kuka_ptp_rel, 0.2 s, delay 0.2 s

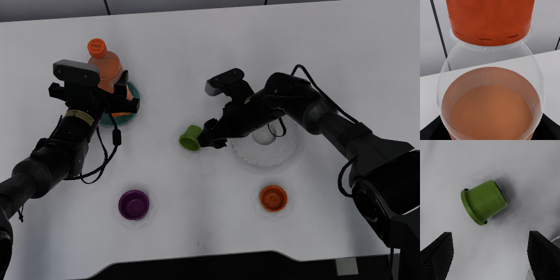R joints 23 123 -83 38 45 -31, 391 -39 71, 7 53 -84, 50 -75 -43, 62. L joints -17 109 -56 -1 -27 1, 496 159 149, 88 -27 -40, -29 -96 1, 60. Camera 31 2 947, 37 -3 -93, -8 -100 0

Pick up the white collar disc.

R: PTP_REL {A1 -0.26, A2 -1.47, A3 -0.20, A4 -7.26, A5 3.62, A6 20.23}
R: GRIP(70.0)
L: PTP_REL {A1 0.12, A2 0.01, A3 -0.10, A4 0.18, A5 0.09, A6 -0.12}
L: GRIP(46.5)
